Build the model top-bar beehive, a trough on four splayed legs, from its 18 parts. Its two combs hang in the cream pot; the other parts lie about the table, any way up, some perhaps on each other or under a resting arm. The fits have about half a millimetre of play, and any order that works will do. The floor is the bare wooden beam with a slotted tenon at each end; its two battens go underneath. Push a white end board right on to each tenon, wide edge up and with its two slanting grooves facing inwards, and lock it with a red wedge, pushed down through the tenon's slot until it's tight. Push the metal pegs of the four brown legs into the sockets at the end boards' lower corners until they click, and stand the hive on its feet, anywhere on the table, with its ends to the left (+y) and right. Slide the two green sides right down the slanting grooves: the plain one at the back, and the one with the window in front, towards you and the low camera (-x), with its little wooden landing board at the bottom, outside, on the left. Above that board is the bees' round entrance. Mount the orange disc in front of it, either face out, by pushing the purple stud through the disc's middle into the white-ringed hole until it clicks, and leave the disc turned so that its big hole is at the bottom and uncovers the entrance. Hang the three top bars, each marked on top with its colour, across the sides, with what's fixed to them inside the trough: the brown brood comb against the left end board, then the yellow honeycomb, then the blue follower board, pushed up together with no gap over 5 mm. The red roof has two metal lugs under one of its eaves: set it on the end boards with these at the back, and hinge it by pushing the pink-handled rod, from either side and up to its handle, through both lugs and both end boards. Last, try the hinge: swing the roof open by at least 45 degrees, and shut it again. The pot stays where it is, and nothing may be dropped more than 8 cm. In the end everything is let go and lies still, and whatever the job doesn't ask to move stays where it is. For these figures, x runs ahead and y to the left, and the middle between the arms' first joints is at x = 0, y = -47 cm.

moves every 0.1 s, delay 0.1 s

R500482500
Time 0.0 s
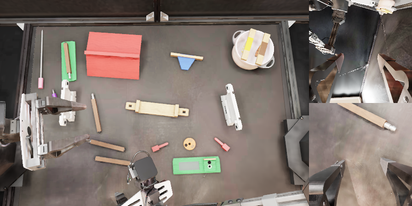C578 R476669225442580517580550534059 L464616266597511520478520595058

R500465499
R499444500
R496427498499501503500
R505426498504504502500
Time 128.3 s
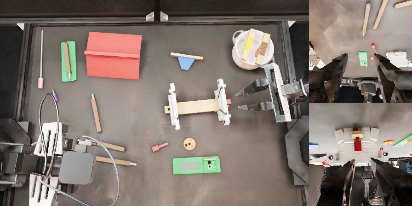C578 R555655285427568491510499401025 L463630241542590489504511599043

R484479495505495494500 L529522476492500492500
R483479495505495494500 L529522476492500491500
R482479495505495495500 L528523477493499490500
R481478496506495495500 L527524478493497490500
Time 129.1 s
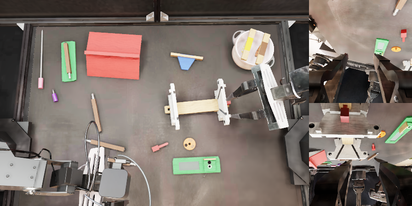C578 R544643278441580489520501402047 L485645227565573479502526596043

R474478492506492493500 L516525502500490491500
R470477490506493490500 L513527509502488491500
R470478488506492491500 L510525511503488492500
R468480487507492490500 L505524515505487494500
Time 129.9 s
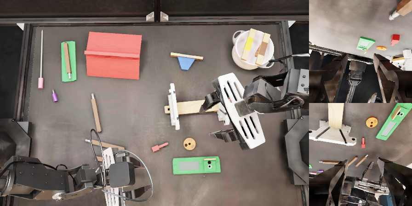C578 R526634268466594490537504407049 L494660236580559506479519596043

R465493485507493491500 L491518524510489497500
R467496485506493492500 L489515521510491498500
R469498487506495493500 L489512518509493498500
R471499488505495493500 L489510516508494498500
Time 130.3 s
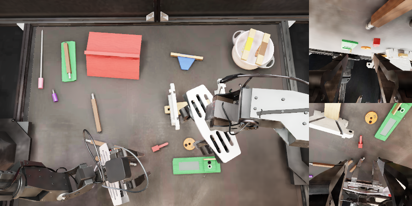C578 R517635263479598494544504410049 L492664243581555521469510594043

R481496492504497497500 L492506510505496499500
R484495494503498498500 L491505507504497500500
R483495495503498499500 L491504508504497500500
R483494494503497499500 L490505508505498500500
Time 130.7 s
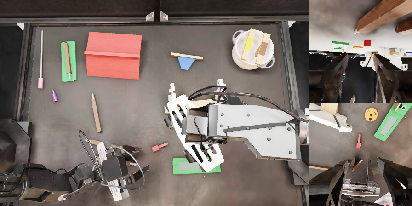C578 R511637259488599497549503413049 L491666247580552529463505593043

R485494494502498499500 L491505506505499501500
R488493495 L493503504503499500500
R488492496502499501500 L494503502
R488492496502498501500 L494503501
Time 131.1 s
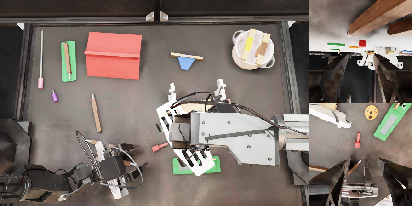C578 R508638258492600498551502414049 L490667248580550533461502592043

R488492495502498501500 L494502501
R487493495502498501500 L494502501
R489492496 L494502500
R492491497 L496501501
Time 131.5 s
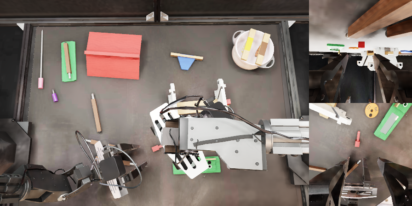C578 R506639256495600499553501415049 L489668248580550533461501592043

R493490498502500503500 L498500499
R494489499502500503500
R494489499501500503500
R494490499501500503500
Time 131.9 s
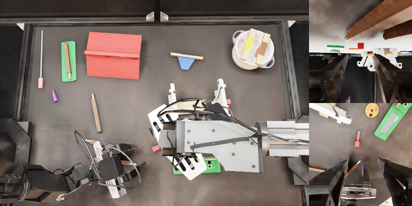C578 R505639256495600500553502415049 L488668248580551533462501592043

R496492499
R497495499
R498496499
R499497500
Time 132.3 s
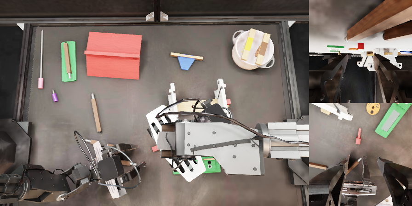C578 R504638256494600500553503415049 L488668248580551533462501592043

R500498501
R500498501
R500497501
R500498500
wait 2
